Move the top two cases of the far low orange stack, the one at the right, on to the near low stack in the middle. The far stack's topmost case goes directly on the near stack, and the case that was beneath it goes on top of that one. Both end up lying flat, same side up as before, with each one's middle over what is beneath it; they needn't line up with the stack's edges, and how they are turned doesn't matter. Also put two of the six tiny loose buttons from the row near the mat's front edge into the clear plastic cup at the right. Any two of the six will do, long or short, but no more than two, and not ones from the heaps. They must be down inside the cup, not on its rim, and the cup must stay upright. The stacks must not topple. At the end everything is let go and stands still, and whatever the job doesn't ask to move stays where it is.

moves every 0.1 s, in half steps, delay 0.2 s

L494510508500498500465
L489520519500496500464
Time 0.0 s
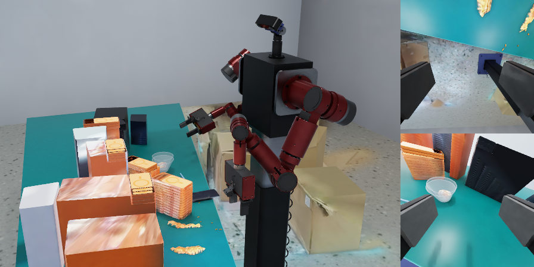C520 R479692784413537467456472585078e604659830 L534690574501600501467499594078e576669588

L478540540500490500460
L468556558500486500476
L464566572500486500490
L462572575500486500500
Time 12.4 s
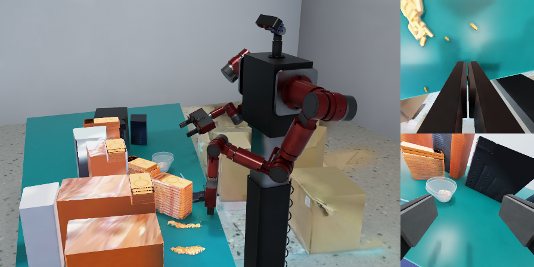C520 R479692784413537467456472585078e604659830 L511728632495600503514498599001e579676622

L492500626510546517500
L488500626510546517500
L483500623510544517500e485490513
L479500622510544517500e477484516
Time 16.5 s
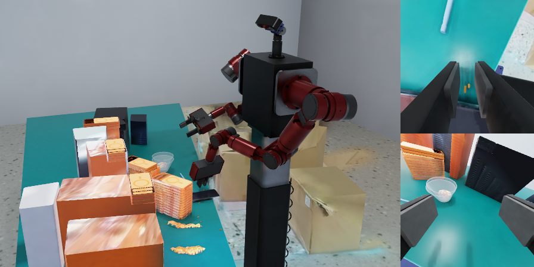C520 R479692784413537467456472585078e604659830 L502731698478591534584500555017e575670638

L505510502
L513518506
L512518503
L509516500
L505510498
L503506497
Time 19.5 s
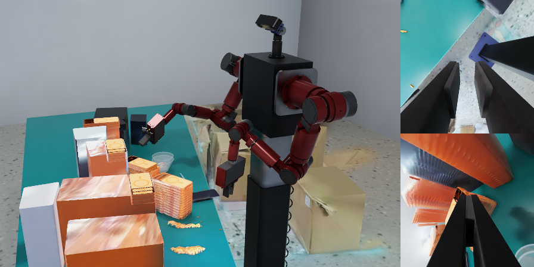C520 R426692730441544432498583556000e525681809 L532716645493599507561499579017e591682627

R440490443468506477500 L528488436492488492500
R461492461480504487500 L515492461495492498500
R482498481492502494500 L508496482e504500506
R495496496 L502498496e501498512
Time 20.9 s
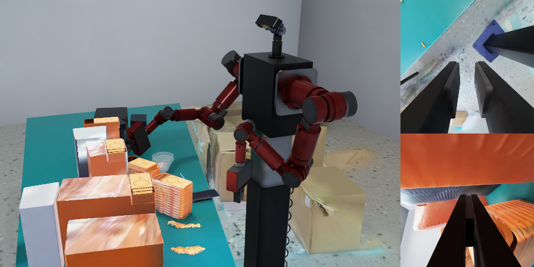C520 R409697715445534424519594528000e511674795 L540713628499600499551501586017e593683623

R516516489
R523506484
R523502482
R525502483
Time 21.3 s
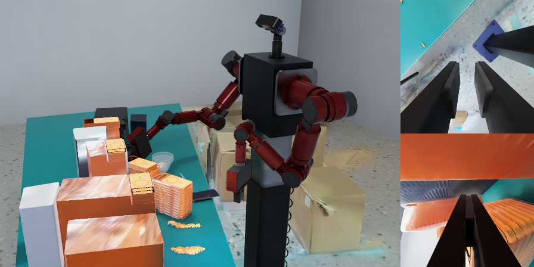C520 R410703714445534424520594528000e512674795 L540713628499600499551501586017e593683623

R523500484
R519500487
R507492490
R497486492
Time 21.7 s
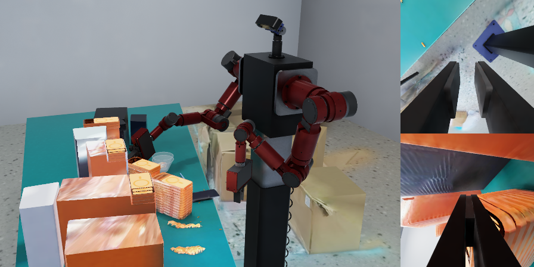C520 R415703711445534424520594528000e516676793 L540713628499600499551501586017e593683623

R499486493
R504490491
R515494487
R523498484
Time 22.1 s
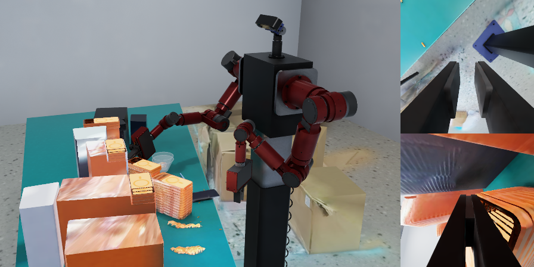C520 R416701709445534424520594528000e516676792 L540713628499600499551501586017e593683623

R525502483
R523502482
R516500488
R510500493
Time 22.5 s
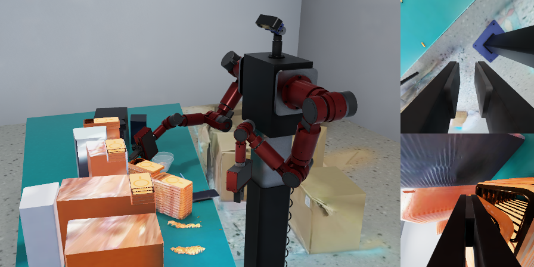C520 R420700706445534424520594528000e520678790 L540713628499600499551501586017e593683623

R505494502
R505486509
R520478524497506503514
R535474540493514506507
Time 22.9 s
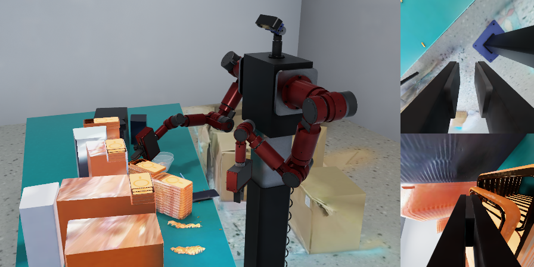C520 R422699705445534424520594528000e523679790 L540713628499600499551501586017e593683623

R566488538488524508509
R586496534484532511509
R601514499485518509512
R602524467485504509508
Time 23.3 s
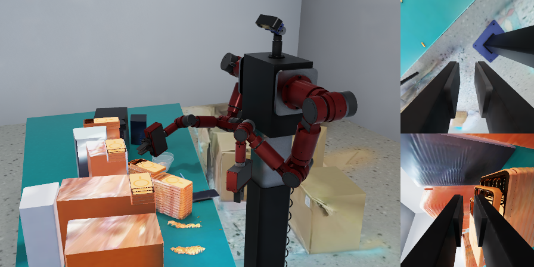C520 R428694712435527429517596521012e536683790 L540713628499600499551501586017e593683623

R598528452487496510509
R596530442489492510506
R587530436489482510500
R583530432489472510500
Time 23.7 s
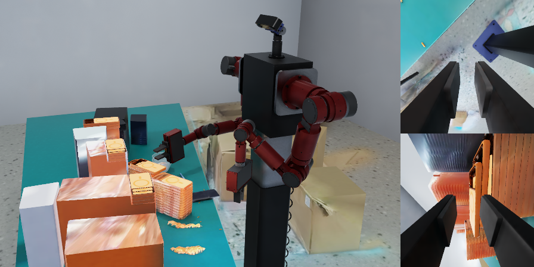C520 R451696706428511431508599507030e560684788 L540713628499600499551501586017e593683623

R558526449494476508500
R537518466498482505500
R516506483498492504500
R503504497
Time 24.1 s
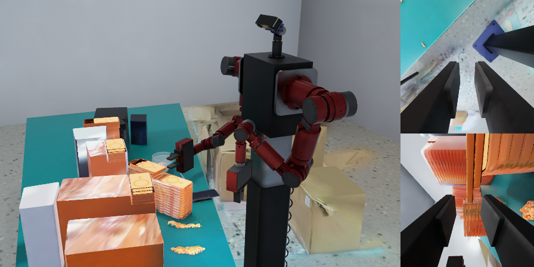C520 R465701695439502421502600501031e556685797 L540713628499600499551501586017e593683623

hold
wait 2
R490500487
R481500474
R474494460
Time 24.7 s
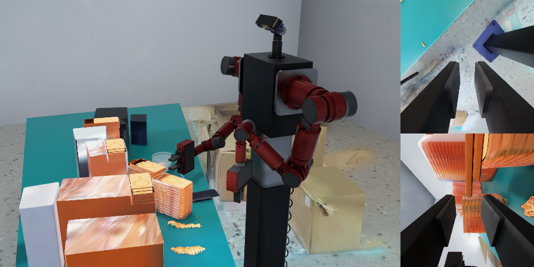C520 R466702692442500419500600500031e553685797 L540713628499600499551501586017e593683623

R470494454
R477494463
R485496476
R492498488500500500470
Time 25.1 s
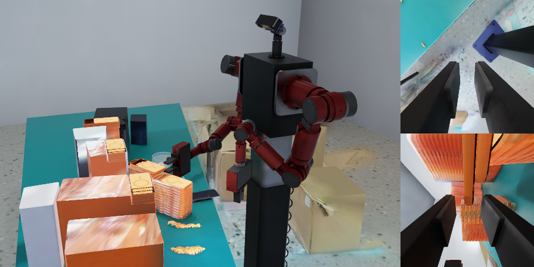C520 R461702685442500419500600500031e548684791 L540713628499600499551501586017e593683623

R497498497500500500470
R500500500500500500486
R500500500500500500490
R500500500500500500490
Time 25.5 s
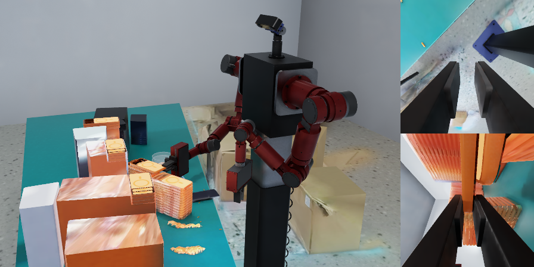C520 R460701683442500419500600500011e546683788 L540713628499600499551501586017e593683623

R500500500500500500490
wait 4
R500492500
R500486500
R505470493500498500490
R512458488500496500490
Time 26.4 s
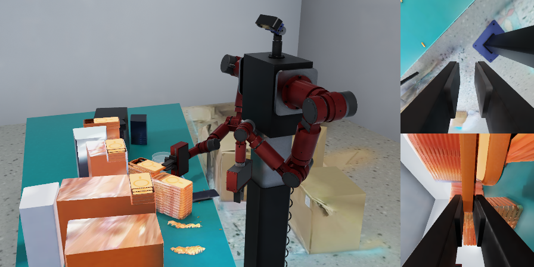C520 R460700683442500419500600500011e546683788 L540713628499600499551501586017e593683623

R526452472499490502490
R536452459499486502490
R548466447500482500490
R556478437498478499490
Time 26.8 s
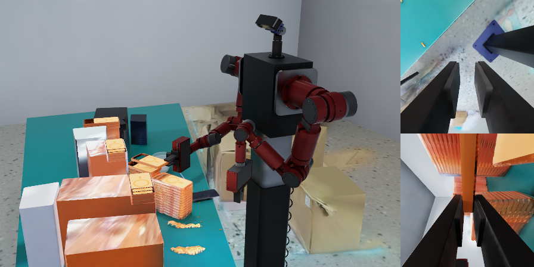C520 R464692678446500416500600501011e548683787 L540713628499600499551501586017e593683623

R560490433500474500490
R561498431502472501490
R561500431499472502490
R559500432499472502490
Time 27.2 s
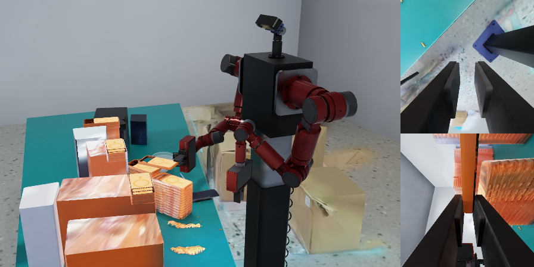C520 R476688664462500408501600500011e541682786 L540713628499600499551501586017e593683623

R553508440501476503490
R546512446503480503490
R533518460502486501490
R520520474499492502490
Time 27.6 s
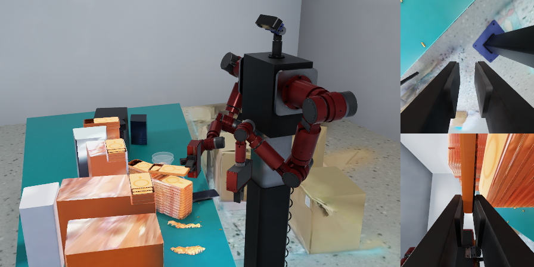C520 R488689652478499402501600499011e529678783 L540713628499600499551501586017e593683623

R512520488
R505514493
R501510498
R500510500
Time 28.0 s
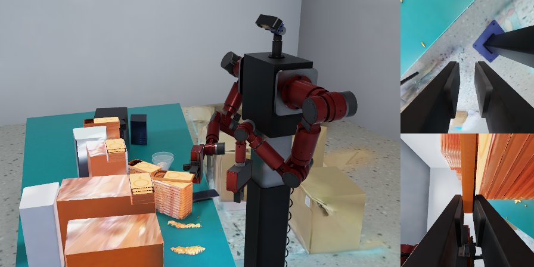C520 R493693646485500401500600500011e525675778 L540713628499600499551501586017e593683623

R500510500
R501508498
hold
hold
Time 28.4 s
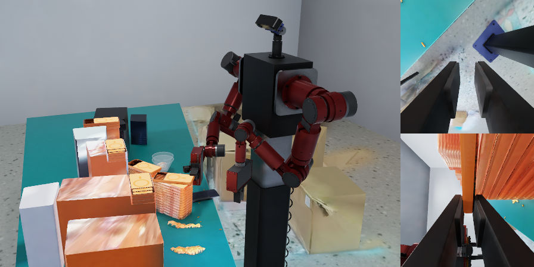C520 R493695646485500401500600500011e525674777 L540713628499600499551501586017e593683623

hold
hold
R500500500500500500516
R500500500500500500516
R500500500500500500512
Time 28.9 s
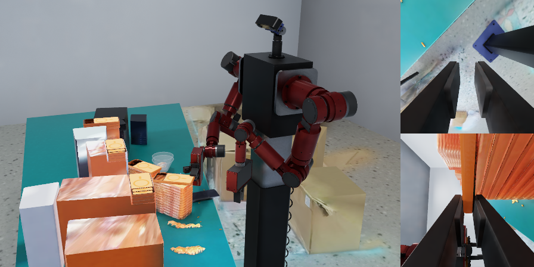C520 R493695646485500401500600500011e525674777 L540713628499600499551501586017e593683623

hold
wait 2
R501500512
R504500521
R499502546
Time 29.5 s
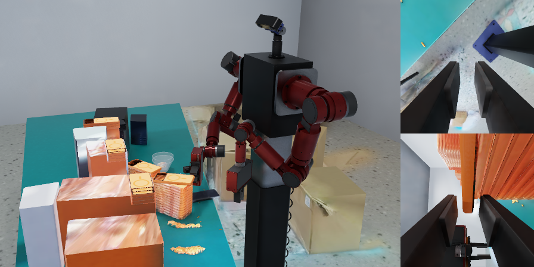C520 R493695646485500401500600500027e525674777 L540713628499600499551501586017e593683623

R496504564500504500500
R471514579503514499500
R452518588501522498500
R435522592500526500500
